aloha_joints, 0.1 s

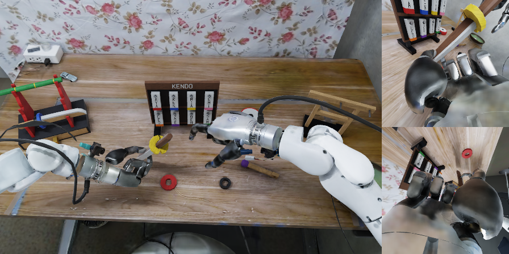R joints -61 -55 -4 -129 -21 16 35, 418 -65 215, -12 61 -78, -85 -46 -23, 74, tips 21 -117 250, 21 -206 249, 29 -143 144, 51 -138 138, 63 -148 117. L joints 31 73 53 -111 168 15 46, 469 101 117, 78 -62 -13, -60 -65 -47, 11, tips -39 158 225, -39 180 226, -14 157 133, 6 160 130, 24 168 117. Camera 32 -28 877, 57 0 -82, -1 -100 0
[0.535, 1.271, 0.925, -1.930, 2.924, 0.257, 0.802, 0.11, -0.039, 0.158, 0.225, -0.039, 0.180, 0.226, -0.014, 0.157, 0.133, 0.006, 0.160, 0.130, 0.024, 0.168, 0.117, -1.070, -0.957, -0.069, -2.243, -0.368, 0.277, 0.617, 0.78, 0.021, -0.117, 0.250, 0.021, -0.206, 0.249, 0.029, -0.143, 0.144, 0.051, -0.138, 0.138, 0.063, -0.148, 0.117]

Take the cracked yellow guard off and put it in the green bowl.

[0.535, 1.271, 0.925, -1.930, 2.924, 0.257, 0.802, 0.00, -0.039, 0.158, 0.226, -0.039, 0.179, 0.226, -0.014, 0.157, 0.133, 0.006, 0.160, 0.130, 0.024, 0.168, 0.117, -1.045, -0.911, -0.060, -2.313, -0.343, 0.236, 0.596, 0.80, 0.021, -0.117, 0.250, 0.021, -0.205, 0.249, 0.029, -0.143, 0.144, 0.051, -0.138, 0.138, 0.063, -0.148, 0.117]
